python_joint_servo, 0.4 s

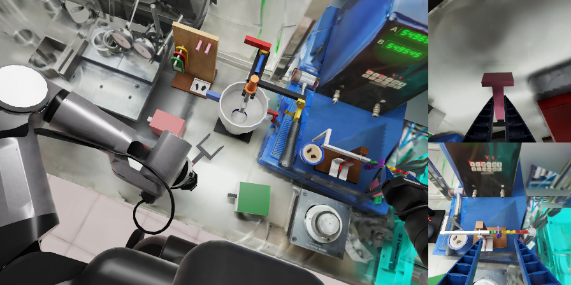R joints 10 -86 -35 -142 113 -73 139, 386 -333 296, 70 0 -71, 1 -100 0, 49. L joints -85 60 -97 -132 -119 -63 16, 275 125 49, 12 -6 -99, 43 90 0, 14. Camera 159 44 882, 26 3 -96, 33 -94 6
right.servo_j([0.177, -1.501, -0.618, -2.485, 1.977, -1.275, 2.423])
right.gripper.move(0.049)
left.servo_j([-1.480, 1.050, -1.686, -2.310, -2.076, -1.101, 0.274])
left.gripper.move(0.014)

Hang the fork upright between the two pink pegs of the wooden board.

right.servo_j([0.185, -1.504, -0.622, -2.485, 1.977, -1.269, 2.425])
right.gripper.move(0.050)
left.servo_j([-1.529, 1.111, -1.637, -2.332, -1.964, -1.110, 0.272])
left.gripper.move(0.000)
